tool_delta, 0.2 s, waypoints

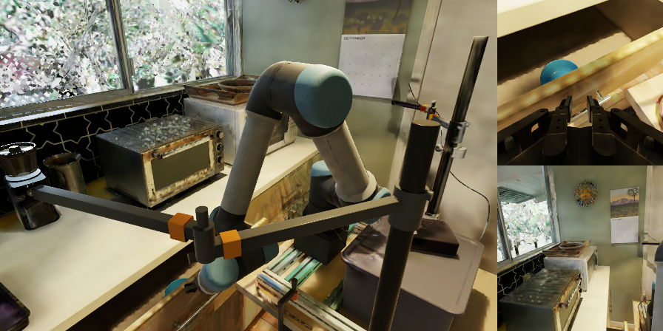R -130 698 654, -25 77 59, 92 0 39, 22. Camera 642, 0 42 91, 100 0 0

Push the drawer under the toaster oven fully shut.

R510493509500500500501
